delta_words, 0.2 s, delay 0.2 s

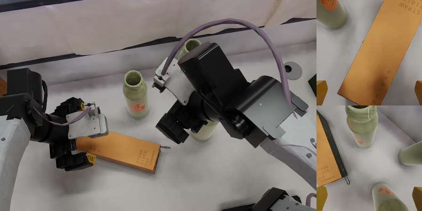R 45 592 219, -38 87 33, 60 -4 80, 93. L -162 691 175, 47 88 9, 20 0 -98, 93. Camera 802, 0 94 34, 100 0 0

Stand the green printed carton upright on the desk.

R right 40 up 43 away 38 tipaway 2 cw 15 tipleft 4 open 1 L right 23 down 6 near 2 cw 16 tipright 2 open 1
